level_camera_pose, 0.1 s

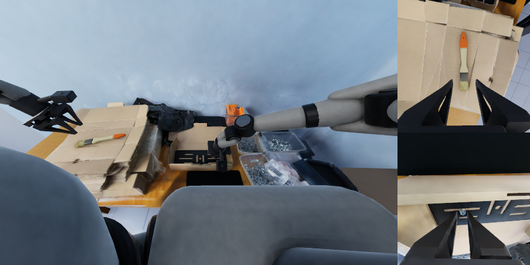R 82 496 311, -10 99 10, -99 -10 -1, 20. L -462 283 304, 35 93 11, 29 0 -96, 47. Base. Camera 514, 0 72 70, 100 0 0
R520624328490599510401490499020 L384571326535593511529500404047 B500500500

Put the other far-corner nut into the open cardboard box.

R520624327490599510401490499019 L385571326535593511529500404048
